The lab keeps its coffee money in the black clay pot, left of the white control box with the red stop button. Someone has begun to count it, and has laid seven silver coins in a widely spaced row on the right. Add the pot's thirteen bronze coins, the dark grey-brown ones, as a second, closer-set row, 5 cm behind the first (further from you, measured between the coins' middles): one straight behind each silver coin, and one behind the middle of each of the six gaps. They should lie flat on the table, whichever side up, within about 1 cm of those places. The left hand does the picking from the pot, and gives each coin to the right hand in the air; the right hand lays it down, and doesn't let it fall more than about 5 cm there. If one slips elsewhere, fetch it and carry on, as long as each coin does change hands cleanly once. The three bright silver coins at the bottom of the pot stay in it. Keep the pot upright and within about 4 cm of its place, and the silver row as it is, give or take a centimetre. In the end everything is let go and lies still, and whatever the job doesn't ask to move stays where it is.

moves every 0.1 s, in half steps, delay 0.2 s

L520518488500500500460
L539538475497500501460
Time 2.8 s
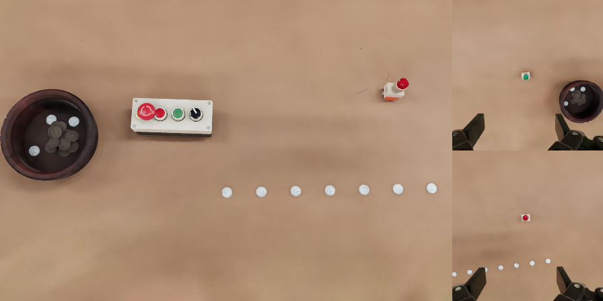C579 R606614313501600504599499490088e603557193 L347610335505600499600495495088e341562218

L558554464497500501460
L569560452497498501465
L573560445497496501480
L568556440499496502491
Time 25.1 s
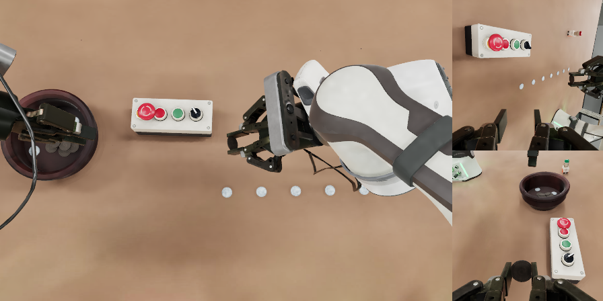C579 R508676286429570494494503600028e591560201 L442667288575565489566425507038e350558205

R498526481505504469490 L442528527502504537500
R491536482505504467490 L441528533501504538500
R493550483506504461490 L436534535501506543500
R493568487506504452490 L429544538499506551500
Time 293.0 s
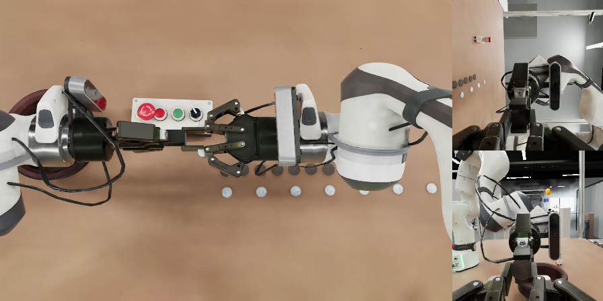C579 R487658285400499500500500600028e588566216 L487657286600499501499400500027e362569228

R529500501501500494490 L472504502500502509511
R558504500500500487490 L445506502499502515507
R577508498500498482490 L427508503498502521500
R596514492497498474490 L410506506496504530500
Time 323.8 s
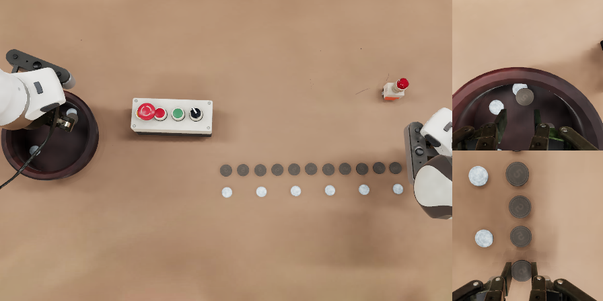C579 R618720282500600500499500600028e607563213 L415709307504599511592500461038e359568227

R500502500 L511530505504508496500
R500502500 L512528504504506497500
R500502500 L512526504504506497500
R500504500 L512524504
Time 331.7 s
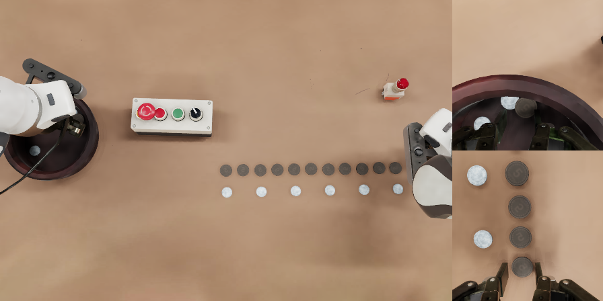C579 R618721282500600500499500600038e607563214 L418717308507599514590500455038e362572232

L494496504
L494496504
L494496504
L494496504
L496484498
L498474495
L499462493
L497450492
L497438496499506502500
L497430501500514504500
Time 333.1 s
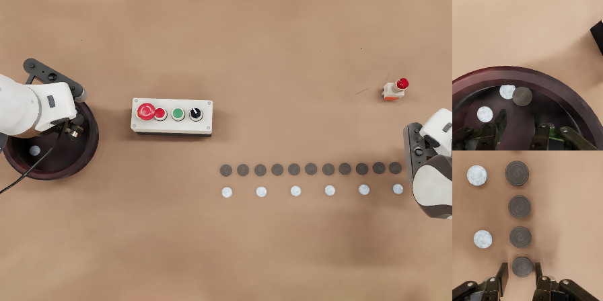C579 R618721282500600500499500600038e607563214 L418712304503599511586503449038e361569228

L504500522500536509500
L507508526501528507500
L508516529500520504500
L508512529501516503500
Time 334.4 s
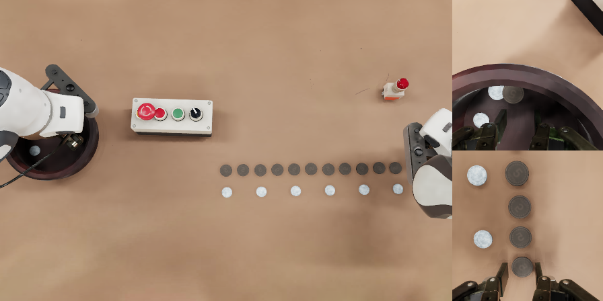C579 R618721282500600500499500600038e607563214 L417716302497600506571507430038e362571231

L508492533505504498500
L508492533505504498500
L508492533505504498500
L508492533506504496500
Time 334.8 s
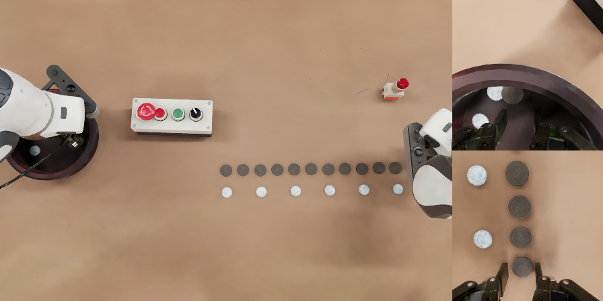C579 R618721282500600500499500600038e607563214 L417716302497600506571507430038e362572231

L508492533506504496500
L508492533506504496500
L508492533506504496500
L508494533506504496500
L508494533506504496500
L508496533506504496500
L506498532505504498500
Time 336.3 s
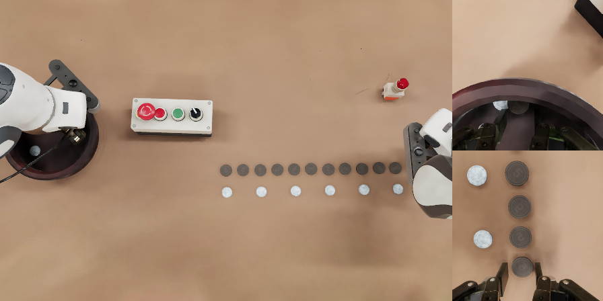C579 R618721282500600500499500600038e607563214 L418716306498600509570508429038e363573233

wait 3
L501488498
L501478498
L501468498
L500460496
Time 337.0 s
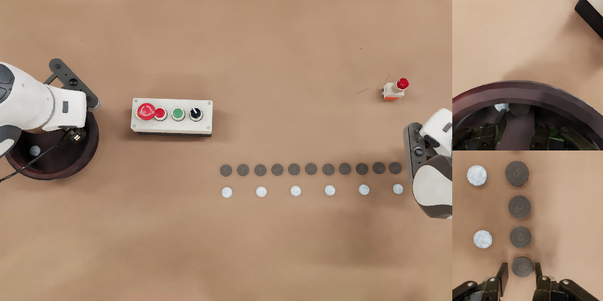C579 R618721282500600500499500600038e607563214 L419716307498600509570508429038e363573233

L497462492
L496466489
L497472487
L496478485
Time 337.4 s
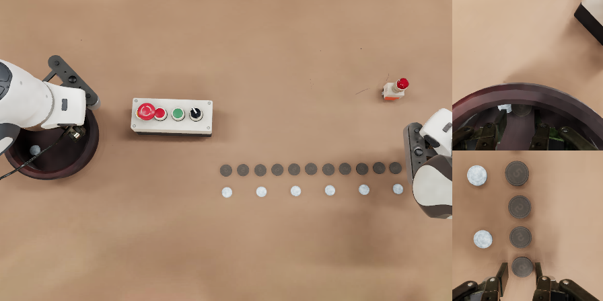C579 R618721282500600500499500600038e607563214 L419714308498599510569508429038e363572232

L495482484
L496486482
L496490485
L497496487
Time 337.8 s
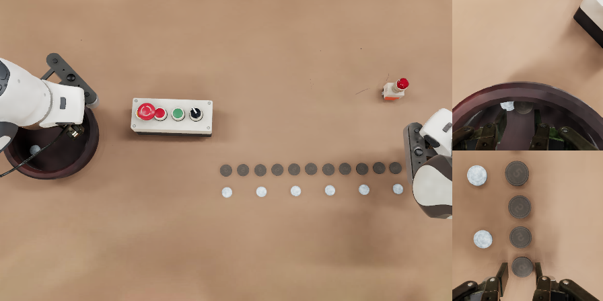C579 R618721282500600500499500600038e607563214 L419712308497599510569509428038e362571231

L498500490
L497504492
L498504495
hold
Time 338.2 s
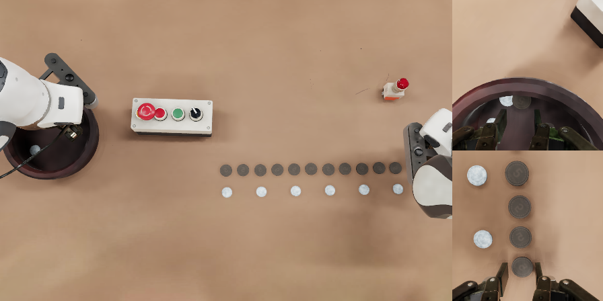C579 R618721282500600500499500600038e607563214 L419711307497600509570508429038e361571230

hold
L503498504
L503498504
L503498504
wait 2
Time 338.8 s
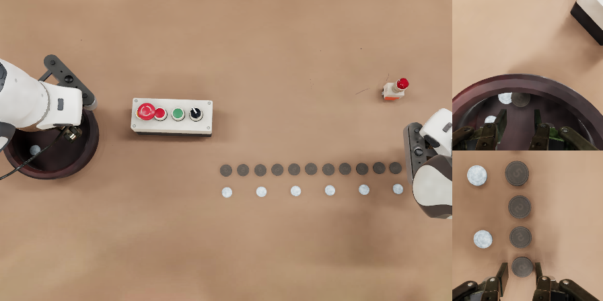C579 R618721282500600500499500600038e607563214 L418711306497600508570508429038e361571230

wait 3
L502502501501500498462
L502502501501500498462
L500502500500500500462
L500502500500500500477
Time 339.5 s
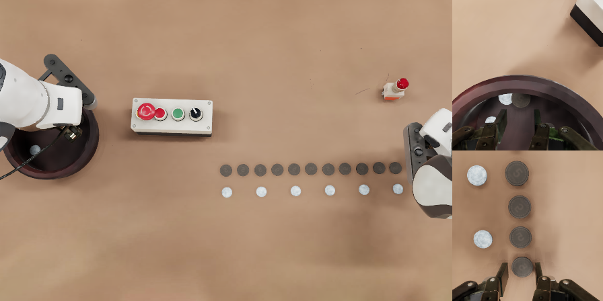C579 R618721282500600500499500600038e607563214 L419711306498600509570508429030e361570230

L500502500500500500491
hold
hold
hold
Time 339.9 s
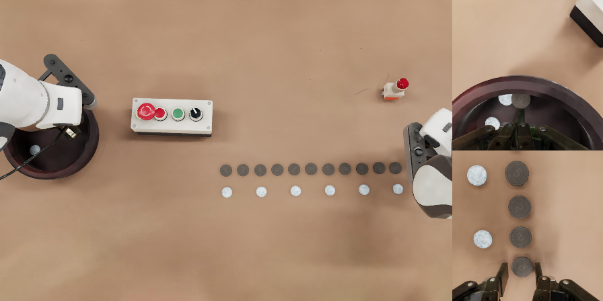C579 R618721282500600500499500600038e607563214 L419711306498600509570508429000e361571230

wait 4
L503504504
L507508508
L513510511
L515512514
L515516514
L515518514
L512518515
L512518515
L512516515
L510514516
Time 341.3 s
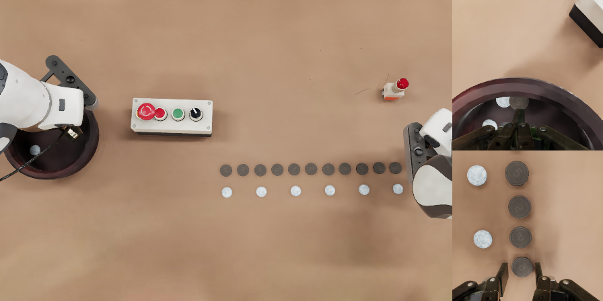C579 R618721282500600500499500600038e607563214 L419713306499600509570507429000e362571231

L510512516
L510510516
L509510518
L509510518
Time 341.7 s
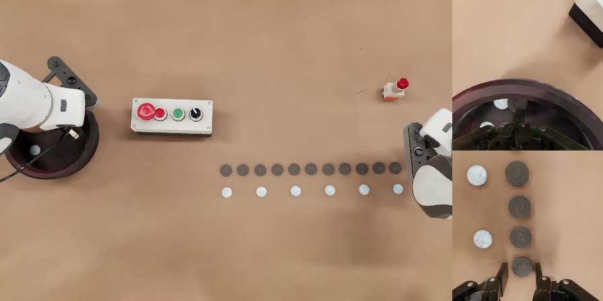C579 R618721282500600500499500600038e607563214 L419714306499600508570507429000e362572231

L509510518
L506512514
L504510511
L501508507
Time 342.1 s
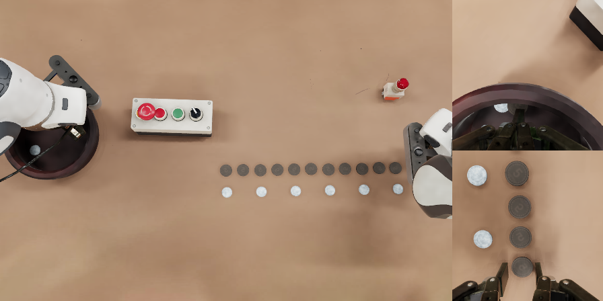C579 R618721282500600500499500600038e607563214 L420714307499600508570507429000e362573232

L497502505
L496500503
L496498503
L495496502
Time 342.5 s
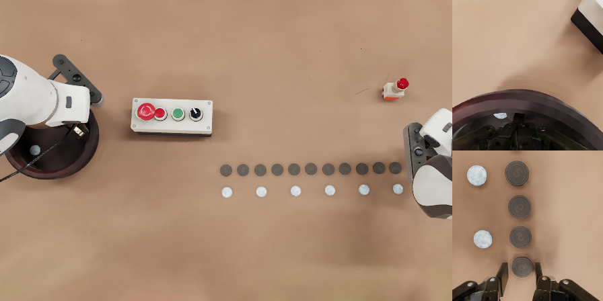C579 R618721282500600500499500600038e607563214 L421716308499600508570506429000e363574234

L496496503
L497496501
L497496501
hold
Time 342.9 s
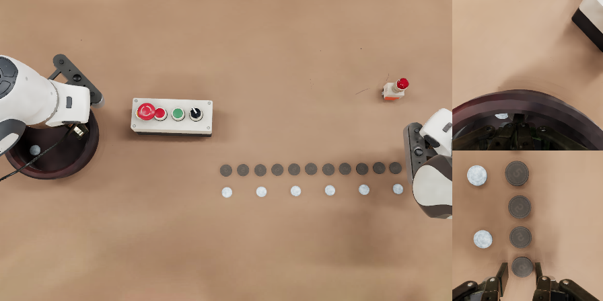C579 R618721282500600500499500600038e607563214 L421716308499600508569507428000e363574234

L496498498
L496498498
L496498498
L499498497
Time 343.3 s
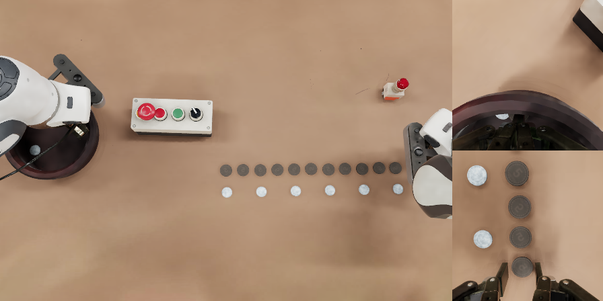C579 R618721282500600500499500600038e607563214 L421716309498600509570508429000e364574234

L499498497
L495500493498500499500
L493502487496500500500
L488502483
L487504478492500498500
L484504474492500498500
L481504470490500497500
L481502466488500496500
L480502463487500496500
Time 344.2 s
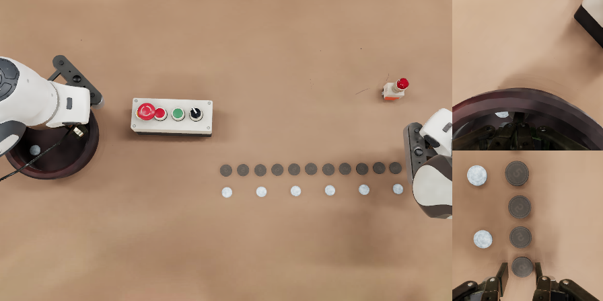C579 R618721282500600500499500600038e607563214 L420716308498600509570508429000e363574234

L479502458487500496500
L480502456485502495500
L480502454485502495500
L481502453485502495500
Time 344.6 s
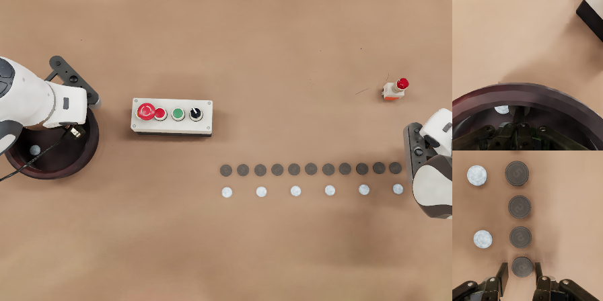C579 R618721282500600500499500600038e607563214 L419716307498600507571506429000e363573233

L485502459487502496500
L489500463488502496500
L493490470491502496500
L496482471491502496500
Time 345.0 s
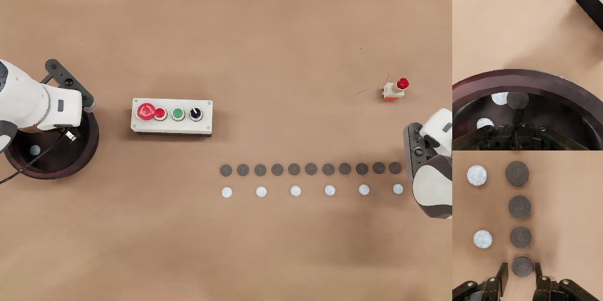C579 R618721282500600500499500600038e607563214 L416717304498600504571504429000e361573233

L497464474491502496500
L496450476492502494500
L498434477492504494500
L496426478494504495500
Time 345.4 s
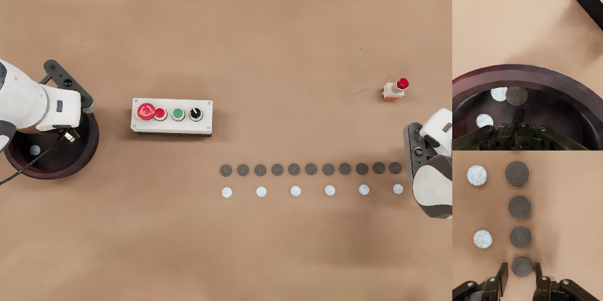C579 R618721282500600500499500600038e607563214 L416715304498600503571504429000e361572232

L496444476494504495500
L496466476494502495500
L497486474491502496500
L497500474491502496500
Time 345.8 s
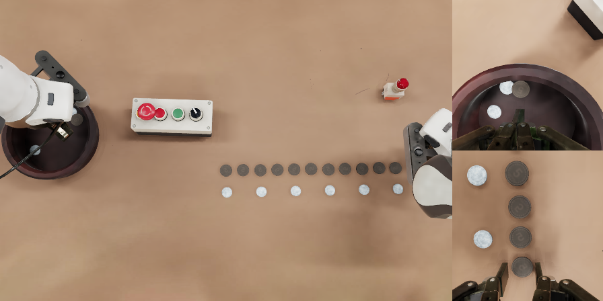C579 R618721282500600500499500600038e607563214 L416705304498600504571504429000e359568227

L498502477491502496500
L500502478492502494500
L500500482494502495500
L499498488
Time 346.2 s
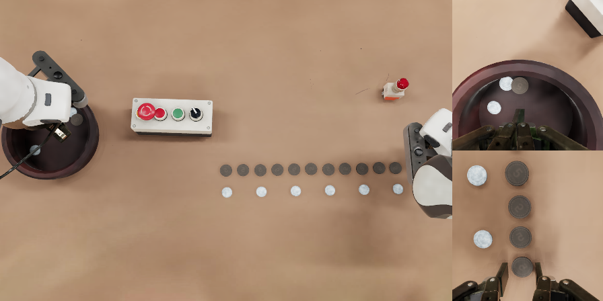C579 R618721282500600500499500600038e607563214 L416706302499600502571502429000e358567226

L498494495
L501494498
L500494500
hold
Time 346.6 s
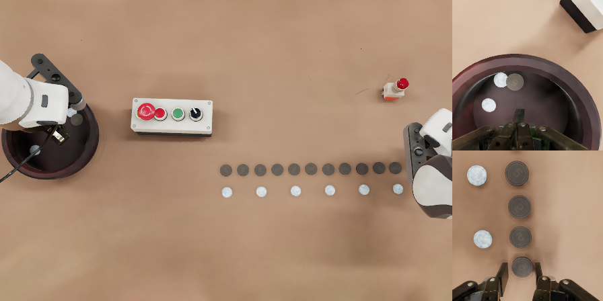C579 R618721282500600500499500600038e607563214 L416706301500600500570500429000e357567226

hold
hold
hold
hold
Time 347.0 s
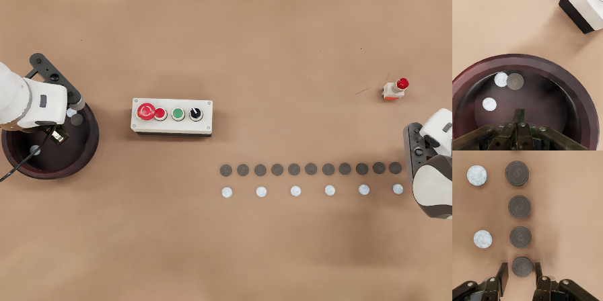C579 R618721282500600500499500600038e607563214 L416705301501600500570500429000e357567225

L505512512502496501538
L509520522505492503538
L512532529506486505538
L515544537510482507526
L517552542511486505514
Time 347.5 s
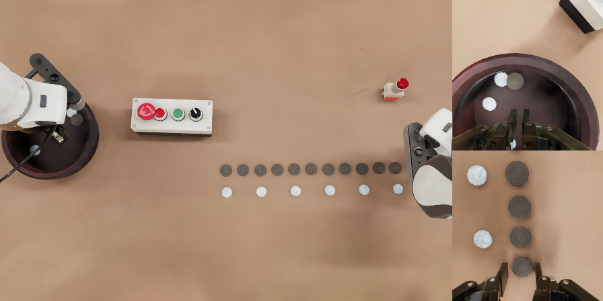C579 R618721282500600500499500600038e607563214 L416705301500600500571500429018e357567226

L519554543509492504500
L518552540507494504500
L514546538507496504500
L513538536507498504500
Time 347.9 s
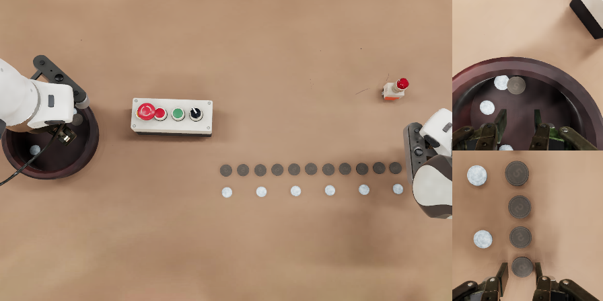C579 R618721282500600500499500600038e607563214 L416709302499600501575502434038e359569228

L512532533509498504500
L512526530510498503500
L512524530510498503500
L511522528508498502500
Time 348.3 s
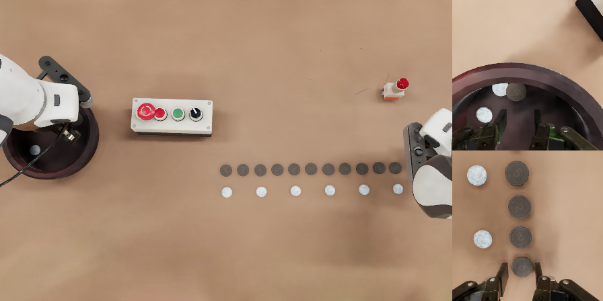C579 R618721282500600500499500600038e607563214 L417713303499600501575502434038e360571231

L509522527507498504500
L509522527507498504500
L509522527507498504500
L509522527507498504500
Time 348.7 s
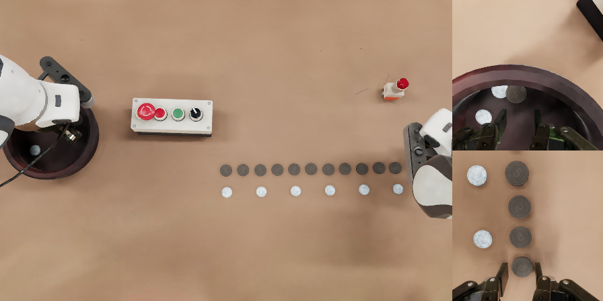C579 R618721282500600500499500600038e607563214 L417714303499600501575502434038e360571232

L509522527507498504500
L509522527507498504500
L511520523507500504500
L510518521506500501500
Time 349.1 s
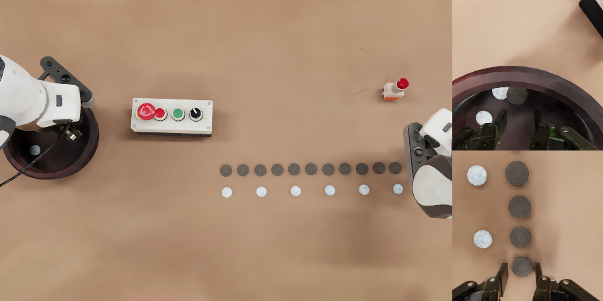C579 R618721282500600500499500600038e607563214 L417715304498600502576502435038e361572232

L506516519506500501500
L504514518505498503500
L504512518505498503500
L504510518505500503500
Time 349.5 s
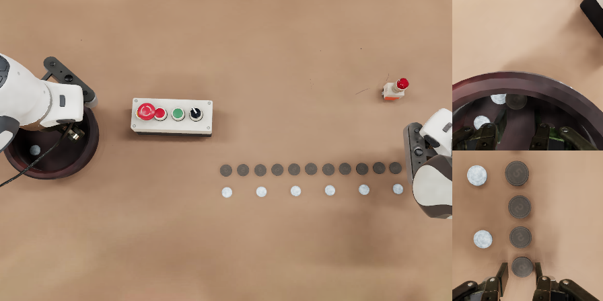C579 R618721282500600500499500600038e607563214 L418716305499600502576503435038e362573233

L505510516505500503500
L505510516
L506510514
L504508509
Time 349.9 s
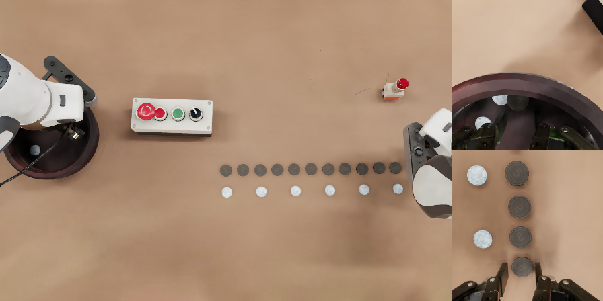C579 R618721282500600500499500600038e607563214 L418716305498600503576504435038e362573234

L504506506
L501506503
L502506501
L502506501
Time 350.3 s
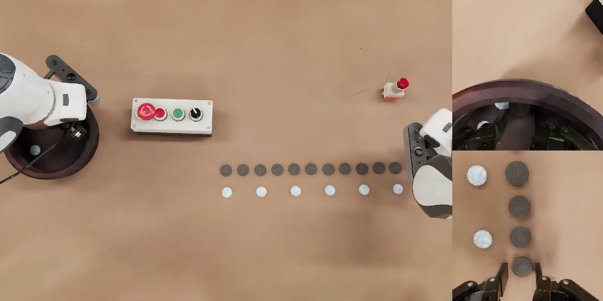C579 R618721282500600500499500600038e607563214 L418717307497600505576505435038e363574234

L502506501
L502506501
L502506501
L502506501
L502506501
L502506501
L502506501
L502502501
L504500502502502501500
L503500504
L504500504502504501500
L505500503
L504502500
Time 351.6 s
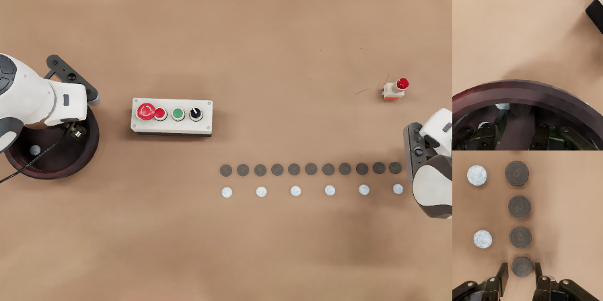C579 R618721282500600500499500600038e607563214 L418717307497600505575506434038e363574234

L504504500
L504504500
L504506500
L504506500
L504506500
L504506500
L504506500
L504506500
L504506500
L504506500
L504506500
L504506500
L504506500
L504506500
L504506500
L504506500
L504506500
L504506500501502498462
L504506500501502498462
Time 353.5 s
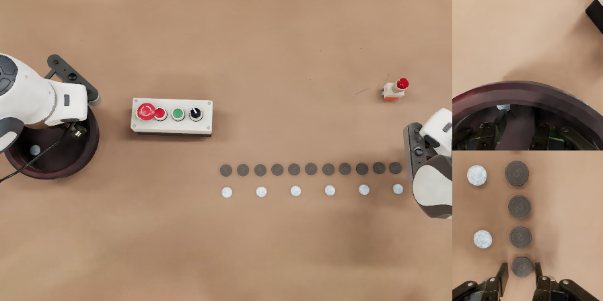C579 R618721282500600500499500600038e607563214 L418717307496600506574507434038e363574234

L504506500501502498462
L497508496500500500474
L497510496498500499475
L498510490497500501482
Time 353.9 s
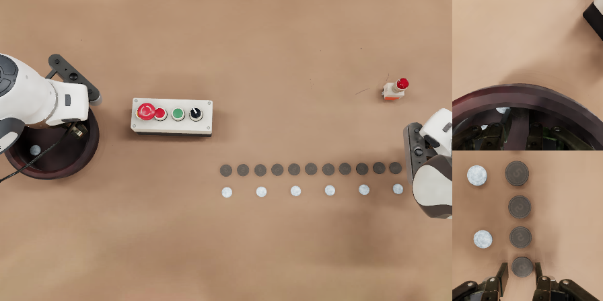C579 R618721282500600500499500600038e607563214 L419716308497600507574507433018e363574234

L497510487497500501491
L492508489
L491508491
L491508491
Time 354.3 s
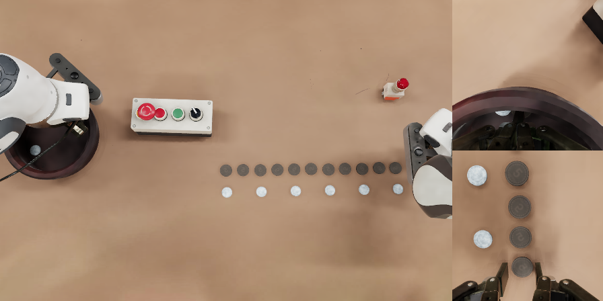C579 R618721282500600500499500600038e607563214 L419716308497600507574507433000e363574234

L491508491
L491508491
L491508491
L491508491
L491508491
L491508491
L491508491
L491512491
L491516491
L490518488
L488518485496500500500
L487518482
L484518479
L483518476494500499500
L479518474492500498500
L479518471492500498500
L476518468492500498500
L475518465490500497500
L474518462490500497500
L472518461490500497500
L472518461490500497500
L472518461490500497500
L472518461490500497500
L472518461490500497500
L472518461490502497500
